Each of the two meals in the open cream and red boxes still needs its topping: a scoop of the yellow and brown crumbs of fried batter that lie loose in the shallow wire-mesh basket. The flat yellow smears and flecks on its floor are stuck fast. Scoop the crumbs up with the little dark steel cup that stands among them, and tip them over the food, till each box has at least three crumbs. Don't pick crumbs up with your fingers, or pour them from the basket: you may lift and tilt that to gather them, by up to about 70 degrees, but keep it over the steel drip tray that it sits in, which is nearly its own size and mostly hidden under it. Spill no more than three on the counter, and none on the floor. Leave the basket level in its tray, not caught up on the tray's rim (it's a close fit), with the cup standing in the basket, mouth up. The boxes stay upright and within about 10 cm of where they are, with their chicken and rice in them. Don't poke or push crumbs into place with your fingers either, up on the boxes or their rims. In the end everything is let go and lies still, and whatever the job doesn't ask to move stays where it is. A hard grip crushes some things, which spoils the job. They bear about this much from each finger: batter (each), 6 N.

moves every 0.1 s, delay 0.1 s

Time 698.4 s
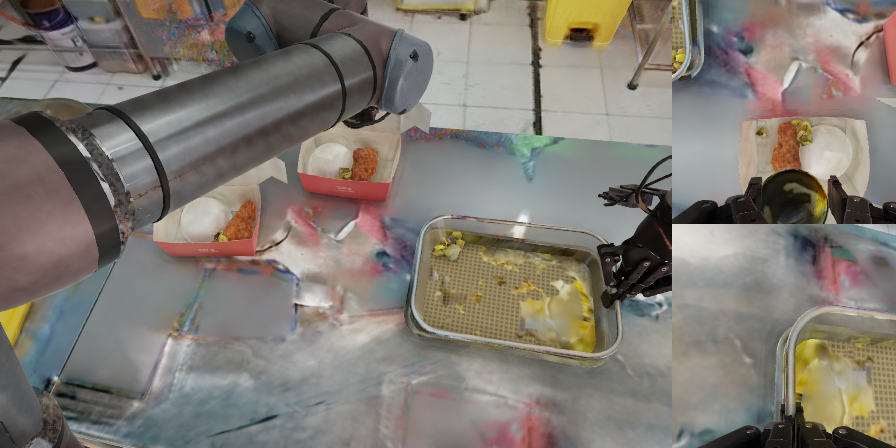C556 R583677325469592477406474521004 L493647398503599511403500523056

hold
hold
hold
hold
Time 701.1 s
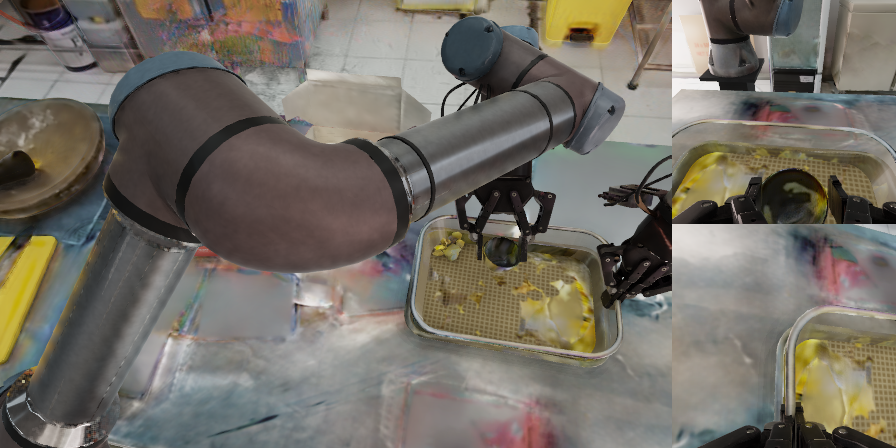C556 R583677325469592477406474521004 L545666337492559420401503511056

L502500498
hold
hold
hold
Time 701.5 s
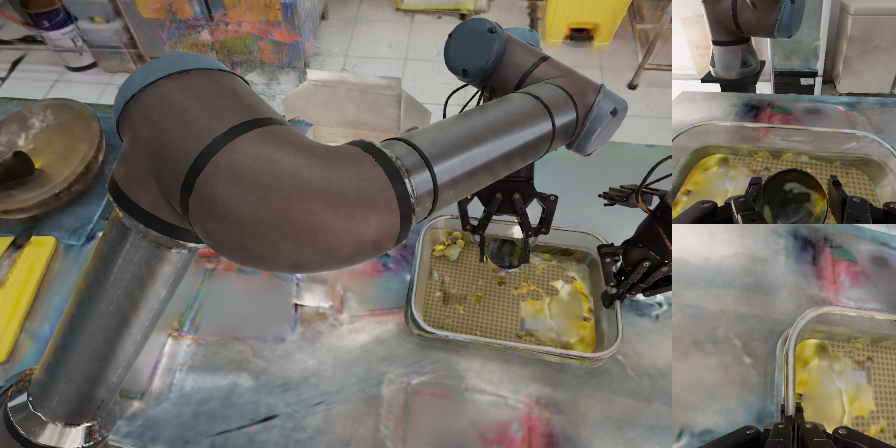C556 R583677325469592477406474521004 L546666337492559419401502511056

hold
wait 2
R500500500501500500525 L499502500
R500500500501500500525 L499503500
R500500500501500500525 L499507500
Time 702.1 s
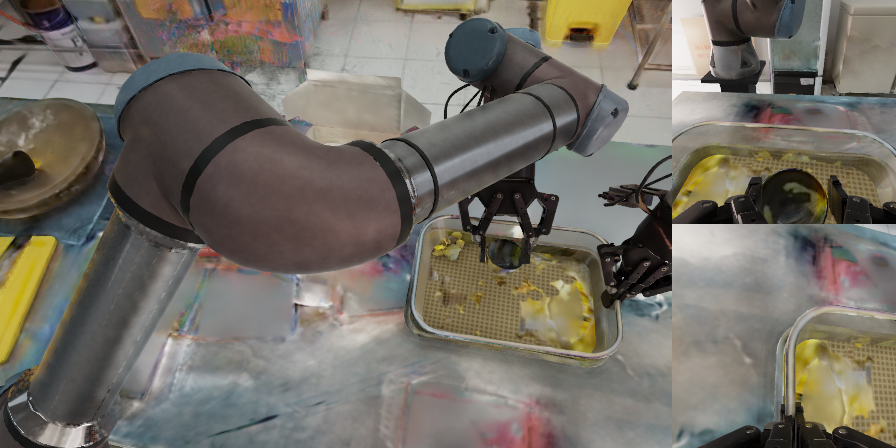C556 R584677326469592477406474521004 L546666337492559419401503511056

R500500499500500500525 L499510500
R501498499500500500513 L499515499
R501496500 L499518499
R503491501500500500511 L499520499
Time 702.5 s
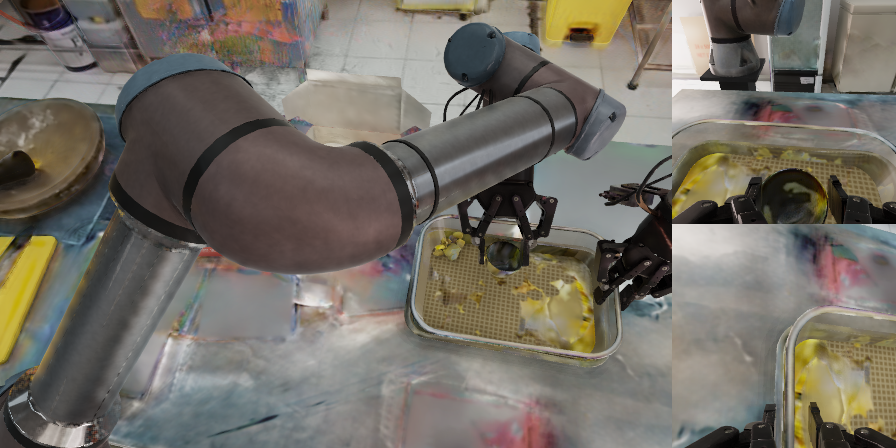C556 R584677326469593478406474521028 L546668336492559420401503511056

R505487503500500500511 L499522499
R507483504500500500516 L499522499
R508480506500500499516 L499522499
R510479506500500499515 L499521499
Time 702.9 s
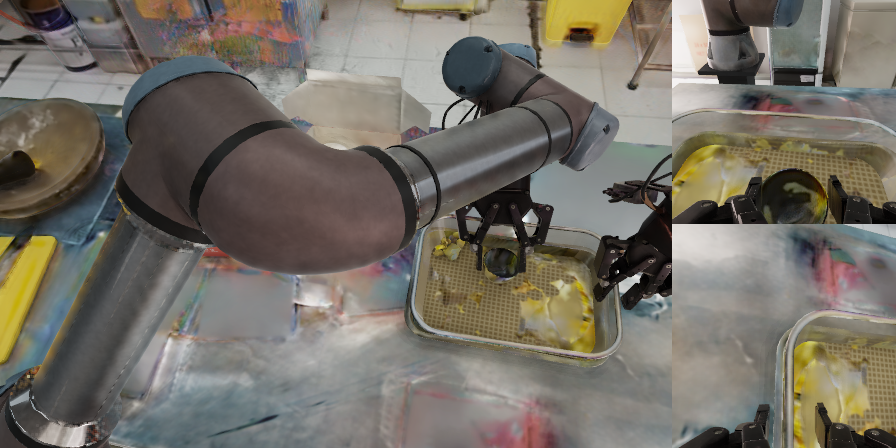C556 R584674326469593478406474521040 L546673336492559420401503511056

R512480505500500499514 L500520500
R513480505500500500513 L500517500
R515481504500500500513 L500514500
R515481504500500500513 L500510500
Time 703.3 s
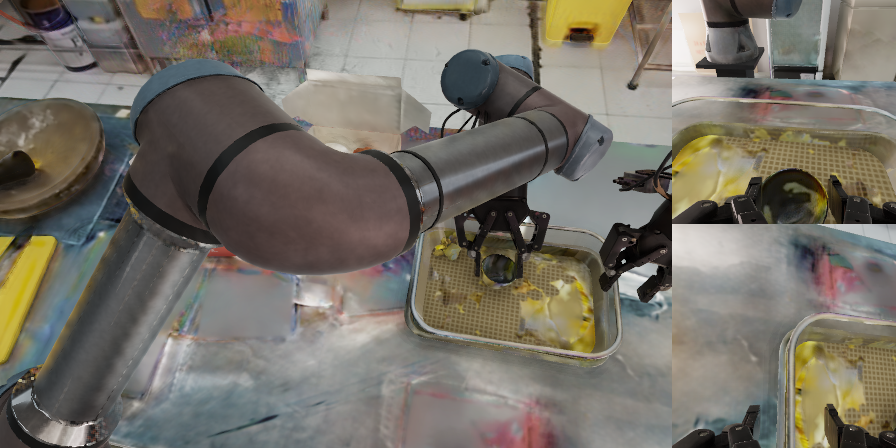C556 R587669327469593478406474521054 L546678336492559420401503511056

R516481503500500500513 L499507500
R514484503500500500510 L499505500500500501516
R513486503500500500509 L499503500500500501516
R509490502 L499502500500500501516
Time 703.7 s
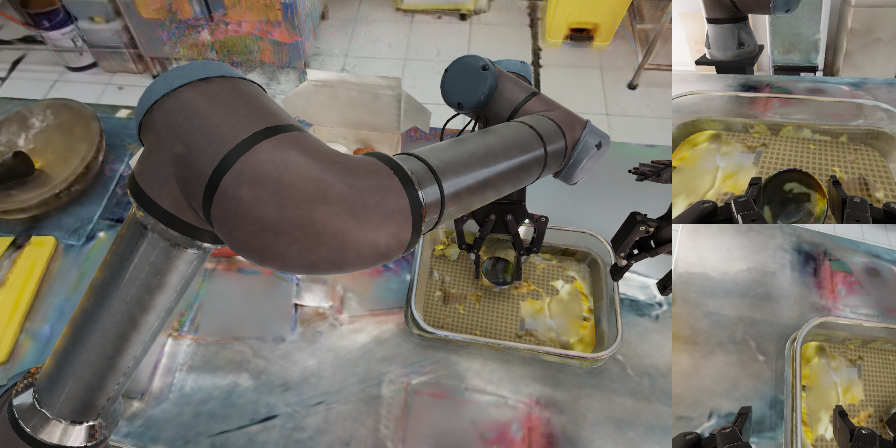C556 R590666327469592478406474521067 L546679336492559420401502512056

R506493502 L500501500500500500516
R504495502 L500498501500500500515
R503497502 L500496502
R502498502 L501491504
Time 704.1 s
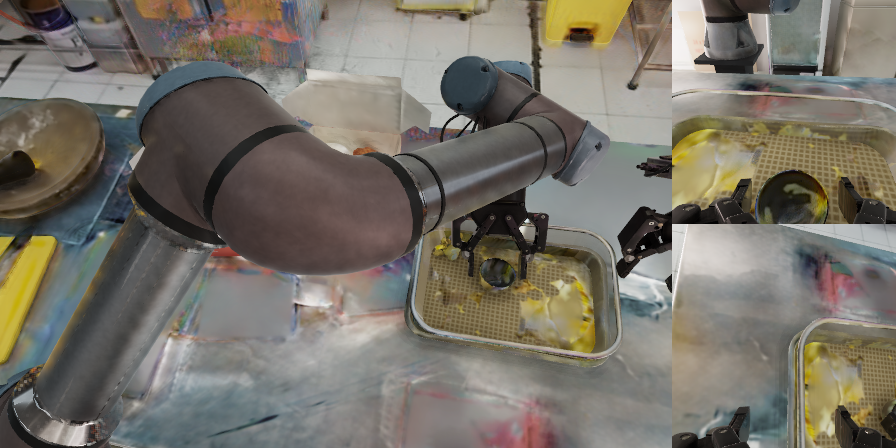C556 R591664327469592478406473521070 L545679336492559420401502512072

R501498502 L501487506
L501483508
L500481509
L500485507
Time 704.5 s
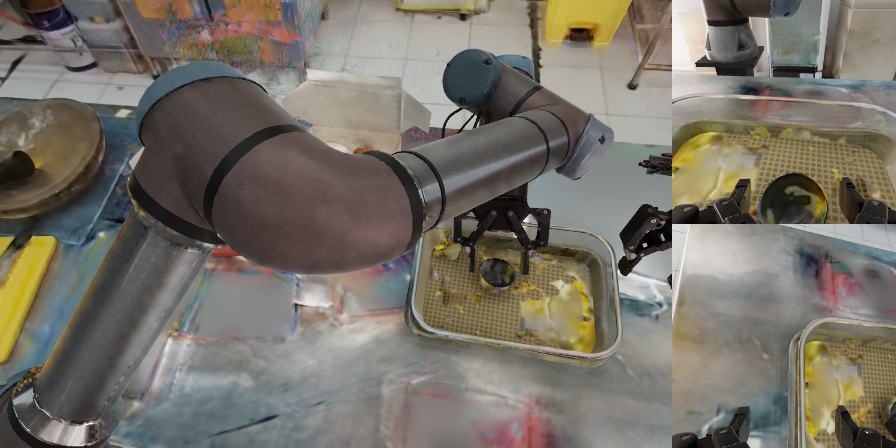C556 R592664328469593478406474521070 L546676338492559420401502512073

L500484506500500500507
L500484505500500500506
L500485504500500500506
L500485504500500500508
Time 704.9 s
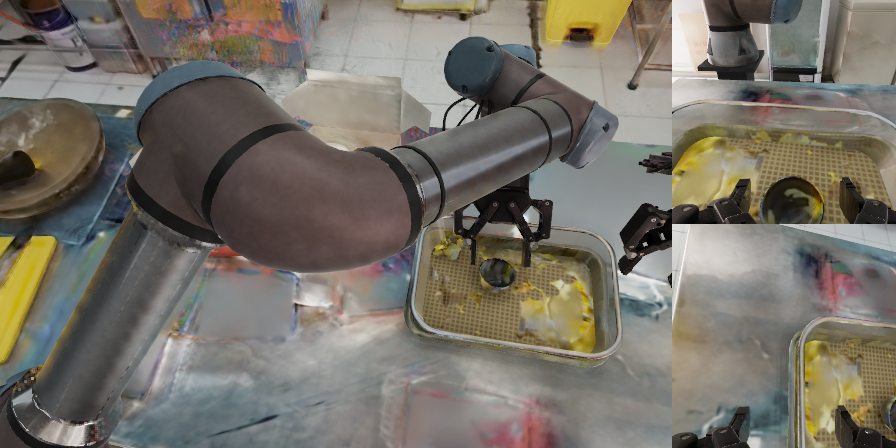C556 R592664328469593478406474521070 L546673339491559419401502512079

L500484504
L500484504
L500486504
L500487503
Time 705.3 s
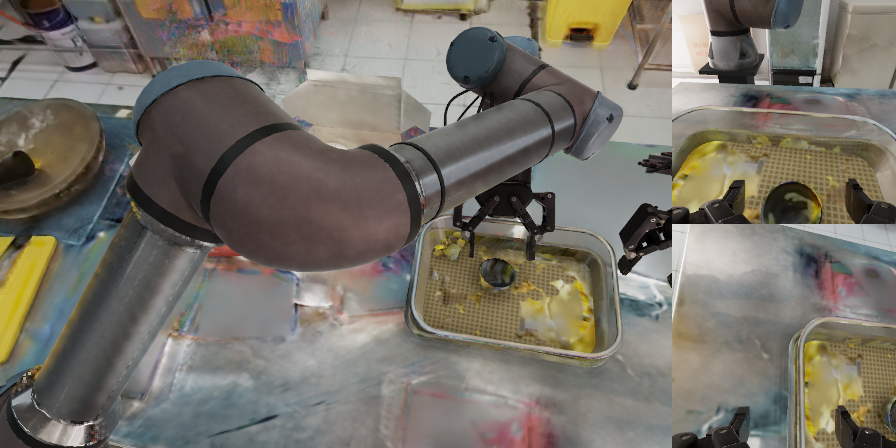C556 R592664328469593478406474521070 L546670339491558419401501512082

L500488503
L500488503
L500488503
L500489503
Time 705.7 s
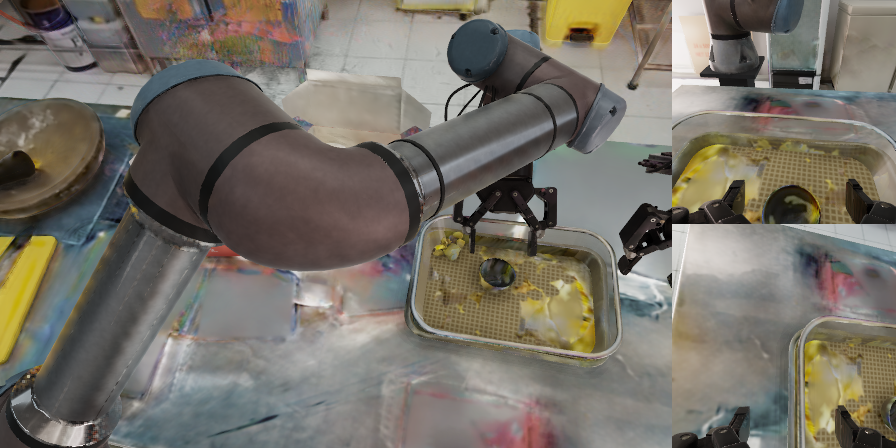C556 R592664328469593478406474521070 L546668340491558419401501512082

L500489503501500499505
L499490503501500499505
L499490503501500499505
L499491503500499499505
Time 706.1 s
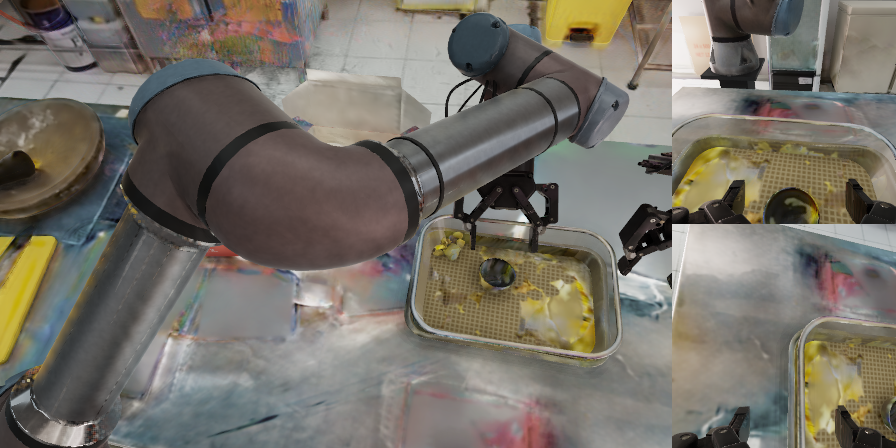C556 R592664328469593478406474521070 L546666340491559420401501512086

L500492502
L500492502
L500492502
L500492502
